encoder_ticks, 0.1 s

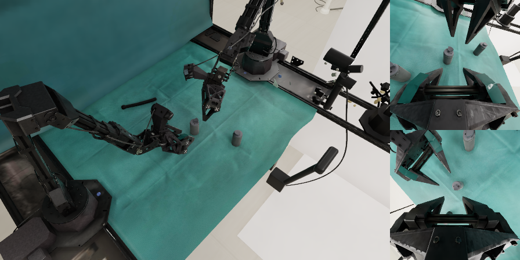R joints 13 6 22 -13 40 71, -68 -34 105, 6 41 -91, 66 -70 -28, 54. L joints -9 8 55 -4 -34 -13, -59 57 60, -11 -86 -50, -97 -1 23, 60. Camera -445 408 775, 42 -44 -80, -73 -69 0
2198,2120,2293,1899,2499,2851,54,1945,2139,2678,2004,1664,1897,60

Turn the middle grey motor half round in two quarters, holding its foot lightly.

2215,2170,2216,1849,2598,2917,54,1950,2191,2705,1977,1558,1963,60
